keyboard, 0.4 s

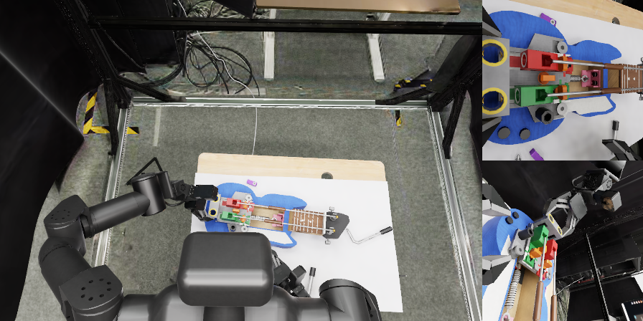R 86 1223 119, -60 22 77, 79 34 52, 49. L -77 1241 292, 60 79 -8, -14 0 -99, 88. Camera 1364, 2 93 36, 100 -2 0

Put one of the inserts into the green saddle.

R> a46 f62 s58 k2 e2 l19 L> x41
